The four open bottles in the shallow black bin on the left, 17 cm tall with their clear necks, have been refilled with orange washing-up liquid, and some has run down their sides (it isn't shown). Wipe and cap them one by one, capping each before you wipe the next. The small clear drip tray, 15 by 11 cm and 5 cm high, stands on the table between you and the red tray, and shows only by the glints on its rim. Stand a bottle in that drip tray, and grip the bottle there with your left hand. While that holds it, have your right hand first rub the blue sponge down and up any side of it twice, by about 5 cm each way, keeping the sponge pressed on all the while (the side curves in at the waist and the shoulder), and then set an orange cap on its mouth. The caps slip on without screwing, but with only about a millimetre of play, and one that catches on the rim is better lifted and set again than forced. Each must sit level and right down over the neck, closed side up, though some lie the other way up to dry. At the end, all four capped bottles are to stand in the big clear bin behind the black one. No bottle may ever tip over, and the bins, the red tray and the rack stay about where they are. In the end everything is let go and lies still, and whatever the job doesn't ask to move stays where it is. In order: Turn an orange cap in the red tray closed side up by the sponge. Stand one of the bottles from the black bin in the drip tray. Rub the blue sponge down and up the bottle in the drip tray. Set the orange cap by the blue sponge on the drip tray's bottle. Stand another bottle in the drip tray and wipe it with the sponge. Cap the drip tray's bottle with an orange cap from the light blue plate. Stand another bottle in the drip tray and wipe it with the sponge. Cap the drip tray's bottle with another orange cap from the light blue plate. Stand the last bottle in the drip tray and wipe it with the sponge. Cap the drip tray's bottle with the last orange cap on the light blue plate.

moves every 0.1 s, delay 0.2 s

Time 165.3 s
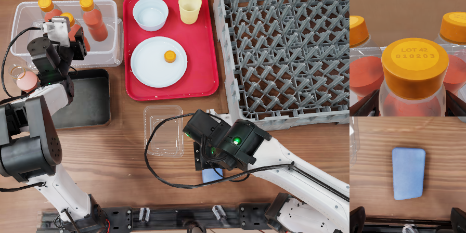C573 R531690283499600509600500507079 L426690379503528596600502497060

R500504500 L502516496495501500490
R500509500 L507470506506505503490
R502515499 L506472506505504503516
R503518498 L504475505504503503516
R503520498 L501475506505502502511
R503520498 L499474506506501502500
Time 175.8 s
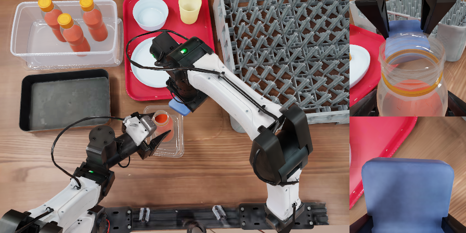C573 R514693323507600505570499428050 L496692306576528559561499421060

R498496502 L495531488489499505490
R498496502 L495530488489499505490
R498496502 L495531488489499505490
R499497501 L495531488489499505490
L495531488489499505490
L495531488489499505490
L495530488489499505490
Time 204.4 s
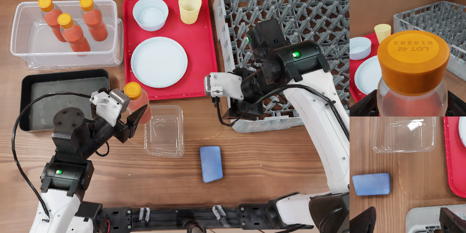C573 R533669310458591497500503600059 L477667316557531576580496441060

R507500502501502499500 L442457540513496503490
R506500503502502499500 L442456542513495504490
R506500503 L439457546511492504490
R506500502 L435459549510489503490
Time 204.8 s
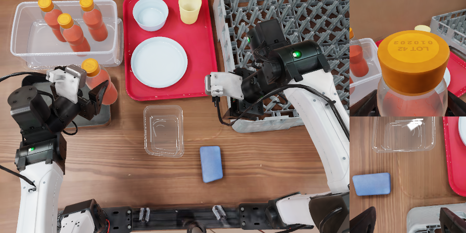C573 R533669310458591497501503600059 L453665330544532584589496455060

R506499502 L436459551510488503490
R506499503 L436459551509488503490
R506499503 L438459553509487503490
R506499503 L436458555509486503490
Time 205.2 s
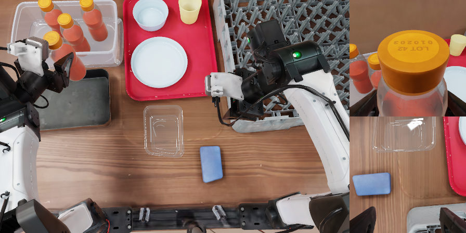C573 R533669310458591497501503600059 L431661345531531590595497468060

R506499503 L437459556508485503490
R506499503 L437461556507485502490
R506499503 L439468554507484503490
R505499502 L441476552508484503490
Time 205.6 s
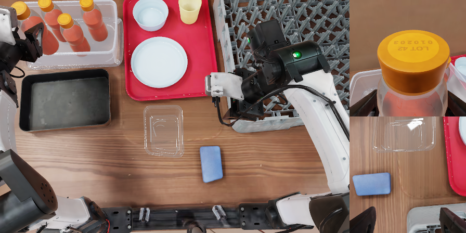C573 R534669310458591498502503600059 L411657364518529594598498482060

R503500501 L461509534506490502490
L480537517504496501490
L494552504
L500561500500502499490
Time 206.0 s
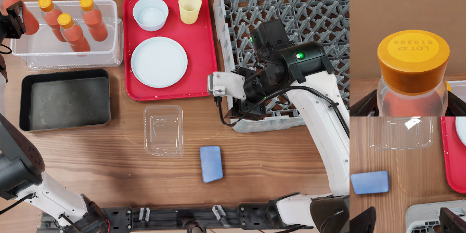C573 R535668310459591499503502600059 L396661379505527596600500495060

L500553500
L499541501
L499520501504502501490
L499508501504502502490
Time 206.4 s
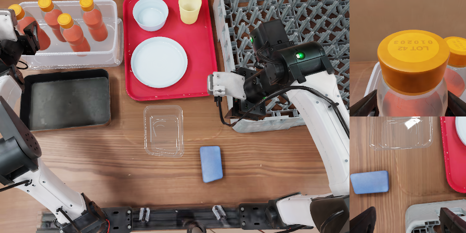C573 R535669310459591500503502600059 L395684379505529596600499495060

L500506500502502500490
L500510498499501499490
L503540492491499496490
L506570486483497492490
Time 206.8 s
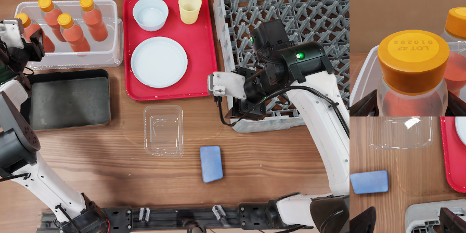C573 R535669310459591500503502600059 L395691379505529596600499495060

L505568486484497492490
L506565487484498493490
L505565487485498493490
L506565487485498493490
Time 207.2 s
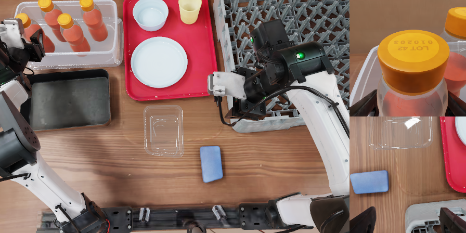C573 R535669310459591500503502600059 L395691379505528596600499495060

L506565487484498493490
L505565487484498493490
L505565487484498493490
L506565487484498492490
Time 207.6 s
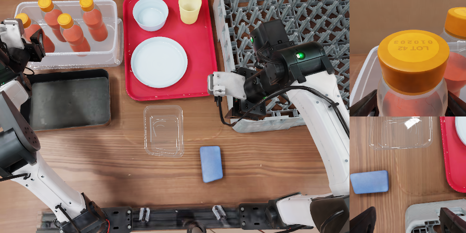C573 R535669310459591500503502600059 L395691379505528596600499495060

L503518496494500497490
L501471505505502502490
L501473505504502502516
L501475505503502502516
L501475505504501502510
L500473505505501503500
L500473505505501503500
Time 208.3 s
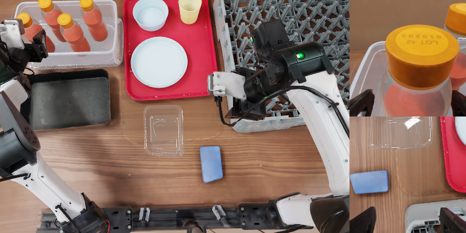C573 R535669310459591500503502600059 L396692378505530595600498495074

L500473505505501503500
L499470503505501503500
L498467501504501502500
L495456497504500503500
L492445495506500504500
L491422489508499505500
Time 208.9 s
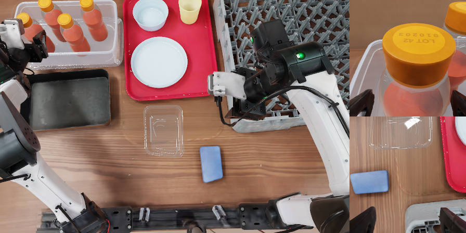C573 R535669310459591500503502600059 L396692378506532594600496495074

L492407484508499505500
L505411470507500505500
L518423457507501504500
L526447450505502504500
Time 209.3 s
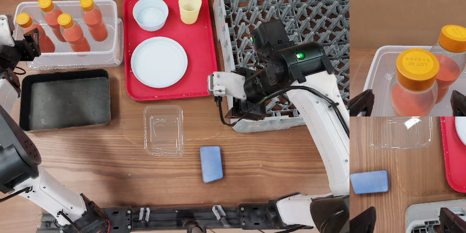C573 R535669310459591500503502600059 L395680372504535594600495497074

L529469451503502502500
L521483464502502502500
L515487475502502502500
L508489486502502502500
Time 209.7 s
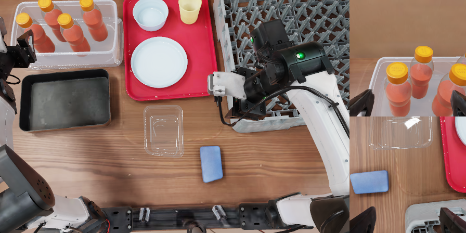C573 R535669310459591500503502600059 L403664358503531595600497498074

L504490492502502502500
L502490495503502502500
L502490495503502502500
L502489496503502502500
